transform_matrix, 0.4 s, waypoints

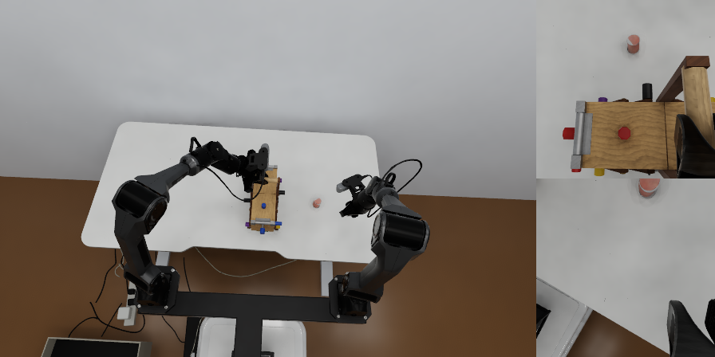R 273 -318 192, 11 16 -98, 50 -86 -9, 20. L 334 -14 280, 1 -62 -79, -100 1 -1, 15. Camera -146 -27 1200, 47 0 -89, 5 -100 2
right matrix: 0.862 0.495 0.106 0.273 0.476 -0.864 0.165 -0.318 0.173 -0.091 -0.981 0.192; gripper: 0.020
left matrix: -0.012 -1.000 0.006 0.334 -0.786 0.006 -0.618 -0.014 0.618 -0.012 -0.786 0.280; gripper: 0.015

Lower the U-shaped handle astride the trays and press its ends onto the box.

right matrix: 0.862 0.495 0.107 0.274 0.476 -0.864 0.165 -0.318 0.174 -0.091 -0.981 0.192; gripper: 0.021
left matrix: -0.009 -1.000 0.009 0.335 -0.787 0.002 -0.617 -0.013 0.617 -0.012 -0.787 0.264; gripper: 0.000
